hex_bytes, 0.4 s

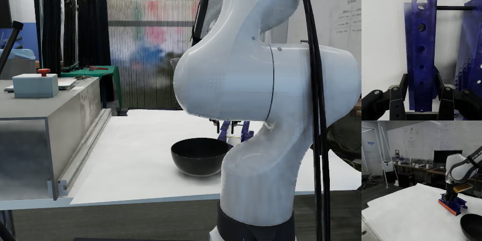R 157 301 1048, 3 100 -1, 97 -3 -25, 46. Camera 358, 0 25 97, 100 0 0

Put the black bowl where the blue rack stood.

7938165B58008008007B1
